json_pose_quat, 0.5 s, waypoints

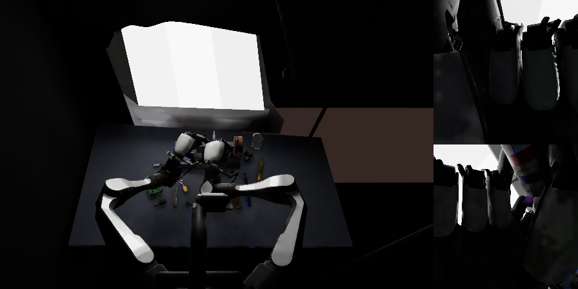R 508 -56 142, 58 -15 -80, -81 -1 -59, 42, tips 29 106 70, 31 39 76, 19 75 5, 35 73 -7, 50 72 -24. L 530 16 162, 0 -100 2, 80 2 60, 14, tips 39 -97 65, 37 -56 67, 19 -76 8, 34 -73 -5, 46 -74 -24. Camera -130 -3 1137, 57 -1 -82, 0 -100 2
{"right": {"position": [0.508, -0.056, 0.142], "rotation": [0.167, -0.656, 0.685, -0.268], "gripper": 0.042, "thumb": [0.029, 0.106, 0.070], "index": [0.031, 0.039, 0.076], "middle": [0.019, 0.075, 0.005], "ring": [0.035, 0.073, -0.007], "little": [0.050, 0.072, -0.024]}, "left": {"position": [0.530, 0.016, 0.162], "rotation": [0.640, 0.624, 0.314, -0.319], "gripper": 0.014, "thumb": [0.039, -0.097, 0.065], "index": [0.037, -0.056, 0.067], "middle": [0.019, -0.076, 0.008], "ring": [0.034, -0.073, -0.005], "little": [0.046, -0.074, -0.024]}}

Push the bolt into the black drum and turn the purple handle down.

{"right": {"position": [0.508, -0.056, 0.143], "rotation": [0.165, -0.651, 0.690, -0.270], "gripper": 0.026, "index": [0.031, 0.038, 0.076]}, "left": {"position": [0.535, 0.021, 0.168], "rotation": [0.612, 0.595, 0.367, -0.371], "gripper": 0.000, "index": [0.037, -0.055, 0.068]}}
